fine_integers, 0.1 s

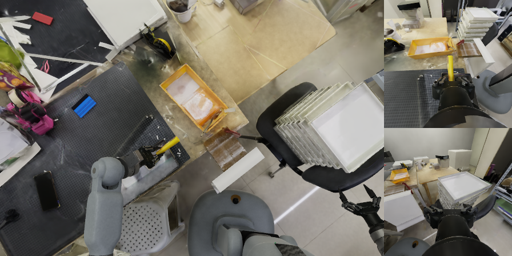R 296 -342 127, 78 22 -59, 26 -96 -1, 102. L 354 440 100, 37 -47 -80, -78 -63 0, 22. Camera 298 305 1200, 15 2 -99, 11 -99 0
29573,-34240,12733,-26700,-3505,-13535,10180,35396,44039,9967,24788,-11856,8179,2232

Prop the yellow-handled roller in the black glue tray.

29573,-34239,12733,-26700,-3505,-13535,10180,34803,44399,9212,25078,-11470,8387,0
